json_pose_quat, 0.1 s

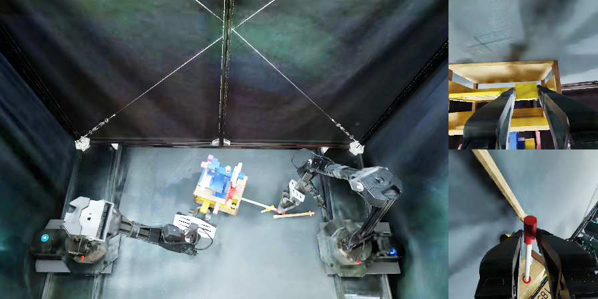R 137 -233 41, -57 46 -68, -68 19 71, 13. L 125 63 56, 67 -22 -71, 30 95 0, 24. Camera -214 21 1231, 45 -3 -89, 0 -100 3
{"right": {"position": [0.137, -0.233, 0.041], "rotation": [0.122, 0.508, -0.762, -0.382], "gripper": 0.013}, "left": {"position": [0.125, 0.063, 0.056], "rotation": [0.377, 0.141, 0.913, -0.060], "gripper": 0.024}}

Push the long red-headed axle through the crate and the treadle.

{"right": {"position": [0.141, -0.223, 0.042], "rotation": [0.121, 0.501, -0.766, -0.384], "gripper": 0.000}, "left": {"gripper": 0.013}}
